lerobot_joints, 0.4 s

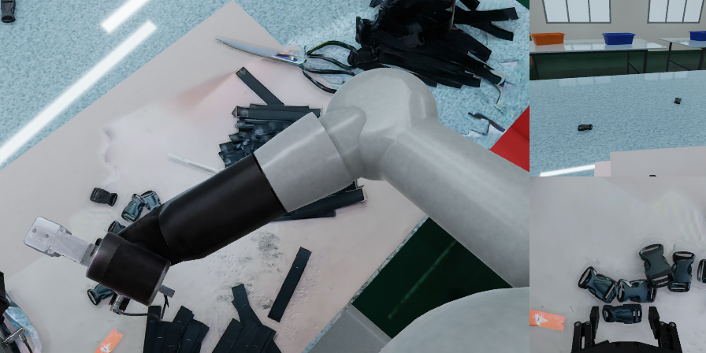R joints 69 6 -93 -73 136 34 -67, 432 64 21, 22 7 -97, 32 -95 0, 60. L joints -2 7 -2 -102 -5 30 -11, 561 221 147, 94 -16 -29, -16 -99 2, 69. Camera 179 30 985, 21 -23 -95, -74 -68 0
{"right_j1.pos": 69.4, "right_j2.pos": 6.1, "right_j3.pos": -93.2, "right_j4.pos": -72.6, "right_j5.pos": 136.2, "right_j6.pos": 33.7, "right_j7.pos": -67.0, "right_grip.pos": 86, "left_j1.pos": -2.3, "left_j2.pos": 6.9, "left_j3.pos": -1.6, "left_j4.pos": -101.8, "left_j5.pos": -5.2, "left_j6.pos": 29.9, "left_j7.pos": -10.8, "left_grip.pos": 100}

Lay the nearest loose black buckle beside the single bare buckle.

{"right_j1.pos": 68.9, "right_j2.pos": 5.7, "right_j3.pos": -93.5, "right_j4.pos": -71.6, "right_j5.pos": 135.4, "right_j6.pos": 33.9, "right_j7.pos": -66.0, "right_grip.pos": 86, "left_j1.pos": -2.3, "left_j2.pos": 6.9, "left_j3.pos": -1.6, "left_j4.pos": -101.8, "left_j5.pos": -5.2, "left_j6.pos": 29.9, "left_j7.pos": -10.8, "left_grip.pos": 100}
